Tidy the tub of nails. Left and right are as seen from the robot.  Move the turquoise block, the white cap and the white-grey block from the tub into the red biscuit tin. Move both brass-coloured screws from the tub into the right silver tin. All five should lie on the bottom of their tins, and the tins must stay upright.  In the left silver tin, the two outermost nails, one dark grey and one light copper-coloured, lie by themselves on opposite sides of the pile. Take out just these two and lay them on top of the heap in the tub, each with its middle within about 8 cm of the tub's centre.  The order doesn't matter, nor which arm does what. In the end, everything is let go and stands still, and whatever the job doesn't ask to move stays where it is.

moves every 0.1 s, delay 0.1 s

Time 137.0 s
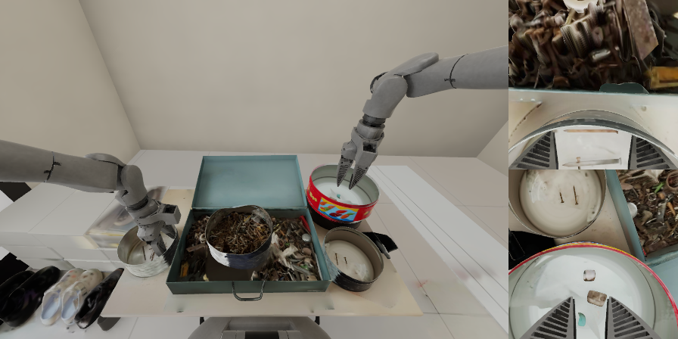C537 R583616381498600503406497534033e607518305 L421666347511599501505500400077e393514295 E500536

hold
hold
L500501501
L500503501
L500503501
L500503500
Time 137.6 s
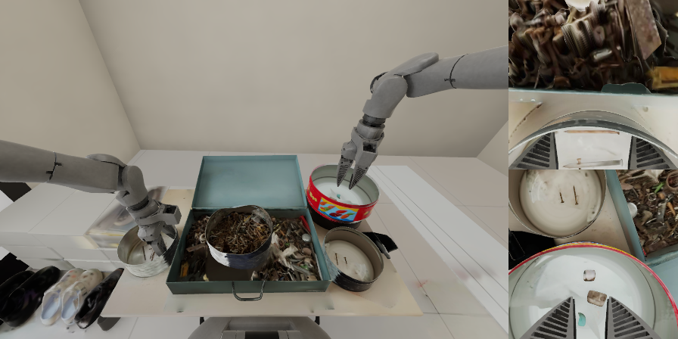C537 R583616381498600503406497534033e607518305 L421667347511599501505500400077e394515295 E500536

L500502500
L500503500
L500503500
L500502500
L501502500
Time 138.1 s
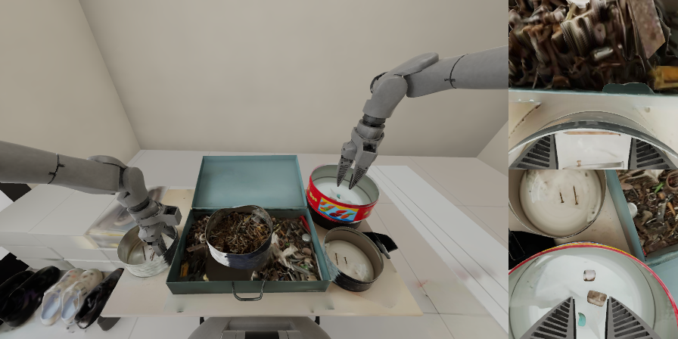C537 R583616381498600503406497534033e607518305 L421668347511599501505500400077e394515296 E500536

L501502500
L500502500
L500502500
L500502500
hold
